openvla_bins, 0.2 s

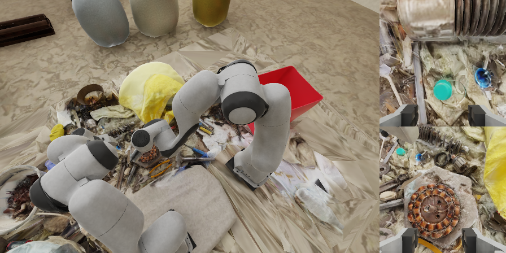R -250 110 866, -21 23 95, 53 -79 31, 45. L -558 164 1000, -3 46 89, 85 -45 26, 49. Camera 1051, 0 -44 -90

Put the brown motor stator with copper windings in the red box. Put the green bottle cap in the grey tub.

124 131 131 128 128 128 149 128 128 128 128 128 128 168
